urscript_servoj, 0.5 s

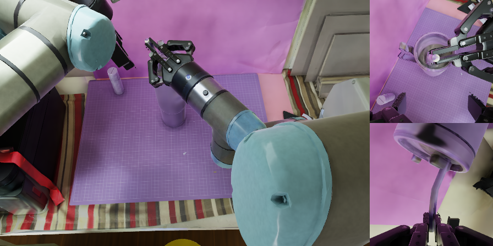R joints 100 -71 128 -238 -61 338, 527 56 340, 77 64 1, -59 71 -39, 9. L joints 60 -93 96 -108 -100 215, 504 119 338, 13 -27 -95, -91 -42 -1, 87. Camera 8 -32 843, 52 2 -85, 0 -100 -2
servoj([1.7455, -1.2374, 2.2356, -4.1538, -1.0591, 5.9017]) # right
rq_move(228) # right
servoj([1.0525, -1.6308, 1.6827, -1.8892, -1.7424, 3.7474]) # left
rq_move(2) # left

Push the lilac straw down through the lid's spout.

servoj([1.7455, -1.1430, 2.2519, -4.2577, -1.0591, 5.8913]) # right
rq_move(165) # right
rq_move(0) # left
